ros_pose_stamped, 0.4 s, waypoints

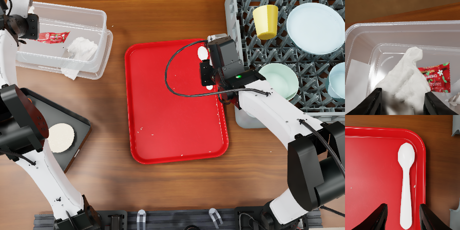R 434 -103 112, 61 9 -79, 12 -99 -2, 32. L 578 439 139, 65 8 -76, -9 -98 -18, 38. Camera 43 32 891, 30 -2 -95, -3 -100 1
right_pose: {position: {x: 0.4340, y: -0.1028, z: 0.1119}, orientation: {x: -0.943, y: -0.054, z: -0.327, w: 0.029}}
right_gripper: {position: 0.0317}
left_pose: {position: {x: 0.5783, y: 0.4393, z: 0.1394}, orientation: {x: -0.934, y: 0.074, z: -0.341, w: 0.070}}
left_gripper: {position: 0.0383}

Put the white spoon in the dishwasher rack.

right_pose: {position: {x: 0.4292, y: -0.1055, z: 0.0861}, orientation: {x: -0.951, y: -0.053, z: -0.304, w: 0.022}}
right_gripper: {position: 0.0315}
left_pose: {position: {x: 0.5853, y: 0.4349, z: 0.1567}, orientation: {x: -0.925, y: 0.089, z: -0.363, w: 0.066}}
left_gripper: {position: 0.0349}
